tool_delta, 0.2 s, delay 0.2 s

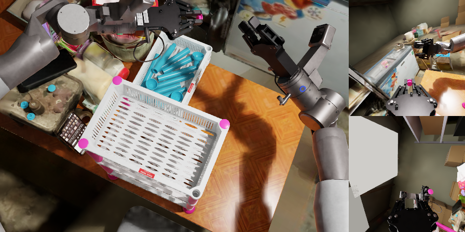R 154 578 404, -69 -49 54, -33 87 37, 29. L 50 613 449, 96 21 18, 11 29 -95, 12. Camera 1018, 0 94 34, 100 0 0

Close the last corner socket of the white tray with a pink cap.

R500500500500500500501 L585521545494511505488
